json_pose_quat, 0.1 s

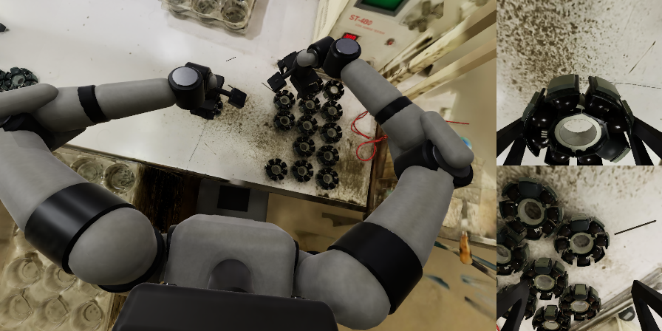R 538 -133 134, -1 0 -100, 77 64 -1, 89. L 419 125 143, -1 0 -100, -99 11 1, 83. Base. Camera 152 16 742, 15 -6 -99, 13 -99 8
{"right": {"position": [0.538, -0.133, 0.134], "rotation": [0.004, -0.423, -0.906, 0.003], "gripper": 0.089}, "left": {"position": [0.419, 0.125, 0.143], "rotation": [0.001, 0.669, -0.744, -0.004], "gripper": 0.083}, "base": [0.000, 0.000, 0.000]}

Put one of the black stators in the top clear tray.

{"right": {"position": [0.538, -0.134, 0.129], "rotation": [0.002, -0.354, -0.935, 0.002]}, "left": {"position": [0.417, 0.178, 0.144], "rotation": [0.001, 0.694, -0.720, -0.003], "gripper": 0.042}}
